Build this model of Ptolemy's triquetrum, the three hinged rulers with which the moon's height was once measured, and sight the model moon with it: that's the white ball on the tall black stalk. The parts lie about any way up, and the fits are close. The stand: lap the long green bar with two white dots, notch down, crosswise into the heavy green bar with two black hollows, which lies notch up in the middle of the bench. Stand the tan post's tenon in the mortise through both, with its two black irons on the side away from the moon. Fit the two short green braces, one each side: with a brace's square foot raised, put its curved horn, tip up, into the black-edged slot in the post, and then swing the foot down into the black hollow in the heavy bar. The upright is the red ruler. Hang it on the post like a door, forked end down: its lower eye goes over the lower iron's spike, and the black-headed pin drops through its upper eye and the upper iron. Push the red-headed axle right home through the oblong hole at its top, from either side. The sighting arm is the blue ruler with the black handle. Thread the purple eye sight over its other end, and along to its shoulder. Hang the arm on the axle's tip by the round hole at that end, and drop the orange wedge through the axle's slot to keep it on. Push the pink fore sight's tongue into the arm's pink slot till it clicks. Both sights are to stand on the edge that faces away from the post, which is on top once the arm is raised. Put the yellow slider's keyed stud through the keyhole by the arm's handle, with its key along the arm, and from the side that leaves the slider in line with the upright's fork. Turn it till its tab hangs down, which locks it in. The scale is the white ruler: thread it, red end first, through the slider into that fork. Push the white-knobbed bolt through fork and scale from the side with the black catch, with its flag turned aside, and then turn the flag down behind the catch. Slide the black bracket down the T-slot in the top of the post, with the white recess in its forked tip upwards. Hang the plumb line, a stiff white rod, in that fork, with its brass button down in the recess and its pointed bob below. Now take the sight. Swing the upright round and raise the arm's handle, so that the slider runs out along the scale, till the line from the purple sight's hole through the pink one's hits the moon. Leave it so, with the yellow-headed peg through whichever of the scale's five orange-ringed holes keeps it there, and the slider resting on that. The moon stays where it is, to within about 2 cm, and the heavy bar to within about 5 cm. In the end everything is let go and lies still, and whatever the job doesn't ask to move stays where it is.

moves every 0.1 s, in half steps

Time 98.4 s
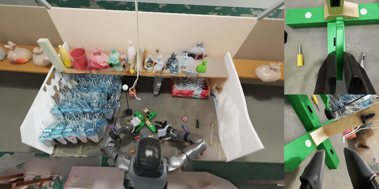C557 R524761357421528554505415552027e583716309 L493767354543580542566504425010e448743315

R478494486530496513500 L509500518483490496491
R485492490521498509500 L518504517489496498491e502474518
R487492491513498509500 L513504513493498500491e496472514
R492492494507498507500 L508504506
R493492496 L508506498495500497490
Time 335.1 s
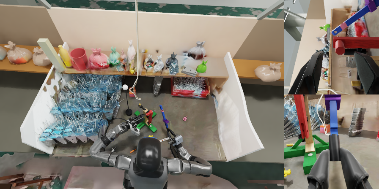C557 R547755344450487586586500551015e591734279 L507718352587500548499600501045e434731302

R497506493 L526508534
R497506493 L523514534494494501500
R497506493 L513514528496494502500
R497506493 L506512523496494502500
R499504494 L496510517497494501460
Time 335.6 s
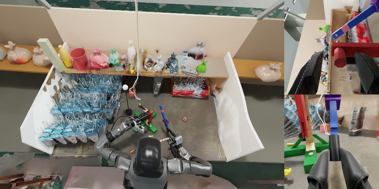C557 R547756344450488586586501551015e591734279 L514719356588500548500600501038e439734310

R499502497 L492504512498494499460
L491502511498494499469
L492502509498494499485
L490502508498496499485
L490502508500496500485
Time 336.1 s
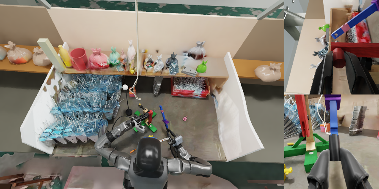C557 R547756343450488586586501551015e591734279 L514719357587500549500600500016e440734310

L490500508
L489500509
L489500509
L490500508
L490500508
L493500507
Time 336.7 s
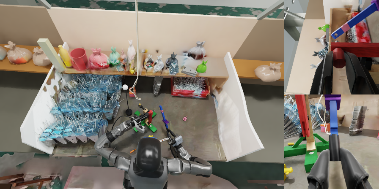C557 R547756343449488585586501551015e591734279 L514719357587500549499600500016e440734310

L493502507
L493502507
L493500507
L493502507
L493502507
L493502507
L493502507
L493502507
L494500506
L495500504
L495500504
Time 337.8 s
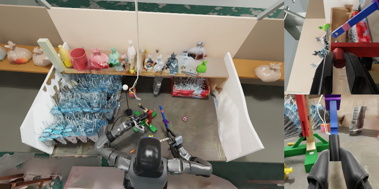C557 R547756343449488585586501551015e591734279 L513719357587500549500600501016e439734310

L495502504
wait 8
R498500499
R495498497
R492498497499500497490
R482498491
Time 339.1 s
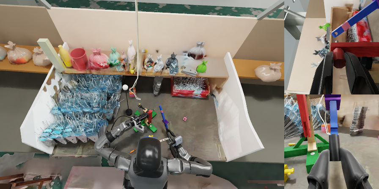C557 R546756343449488585586501551015e591734279 L513719357587499550500600501016e439734310

R473498487499500494490
R471498486
R477498487
R484498492
R489498495
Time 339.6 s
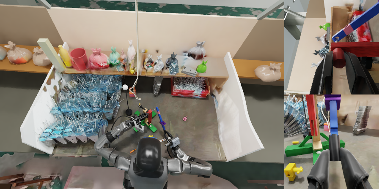C557 R541756340449490585586499551015e591734278 L513719357587499550500600501016e439734310

R494498498
hold
hold
hold
R495500497
R491500496
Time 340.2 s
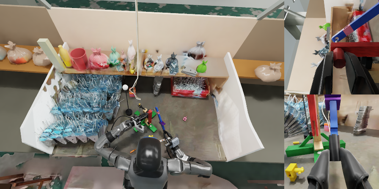C557 R541755340449490585586499551015e591734278 L513719357587499550500600501016e439734310

R491500496500498500490
R492500497
R493500496
R492500494
R492500494
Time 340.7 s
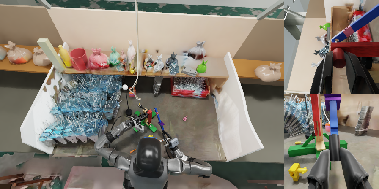C557 R539755339448490585586499552015e591735278 L513719357587499550500600501016e439734310

R493500496
R493500496
R492502494
R492502494
R492500494
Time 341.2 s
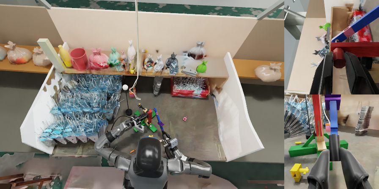C557 R538755339449490585586499551015e591735278 L513719357587499550500600501016e439734310

R490500493
R492500494
R493500496
R493500496
R495500497
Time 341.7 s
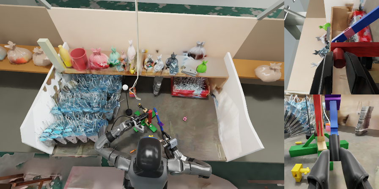C557 R538755338449490586586499551015e591735278 L513719357587499550500600501016e439734310

R495500497
R495500497
R495500497
R498500496
R498500496
R498500496
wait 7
R497500498
R495500497
R493500496
R492502494
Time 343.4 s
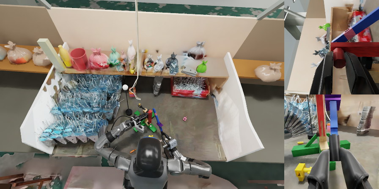C557 R536755337449490585586499551015e591736277 L513719357587499550500600501016e439734310

R491502496
R489502495
R493502496
R493502496
R493502496
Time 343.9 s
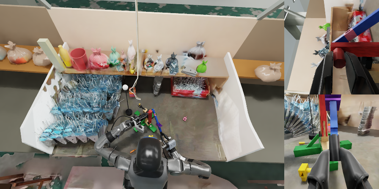C557 R535755336449490585586499551015e590737277 L513719357587499550500600501016e439734310

R491502496
R489502495
R492502497
R493502496
R493502496
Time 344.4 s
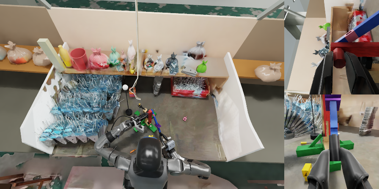C557 R533755336449490585586499551015e590738277 L513719357587499550501600501016e439734310

R493502496
R494502498
R494502498
R495502497
R497502498
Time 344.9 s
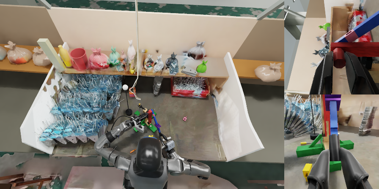C557 R533755335450490586586499551015e590738277 L513719357587499550501600501016e439734310

R497502498
R497502498
R497502498
R497502498
R497502498
R497502498
R497502498
R497502498
R497502501
hold
R494508506498500499507
R491514511496502495500
R490520519494502494500
R492522526492504494500
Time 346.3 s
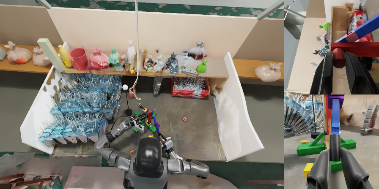C557 R531757336449491585586498551016e589740277 L513719357587499550501600501016e439734310

R495520523491504496500
R495518523491504496500
R492518526491504496500
R493518524492502497500
R495516523492502497500
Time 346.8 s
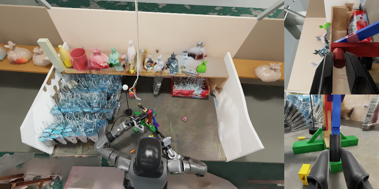C557 R528760341449497586586498551016e587743281 L513719357587499550501600501016e439734310

R496514524492502497500
R495514526492504497500
R497510519494504498500
R498508518494504498500
R500508519494504498500
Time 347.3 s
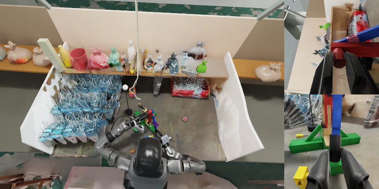C557 R526763345449502586586498551015e586745283 L513719357587499550500600501016e439734310

R497508519494504498500
R498508518
R498506518
R501506517496504499500
R501504517
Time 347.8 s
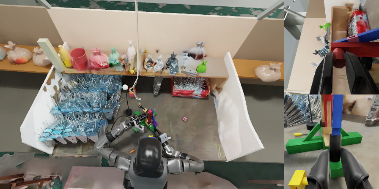C557 R525764347449505586586498551015e585746286 L513719357587499550500600501016e439734310

R501504517
R499504516496504499500
R499504516
R500502514
R502502516496502499500
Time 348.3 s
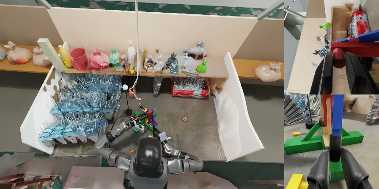C557 R524765349449506586586498551015e584747287 L513719357587499550500600501016e439734310

R502502516
R500502514e493508503
R499502516
R501502517497504501500
R501502517
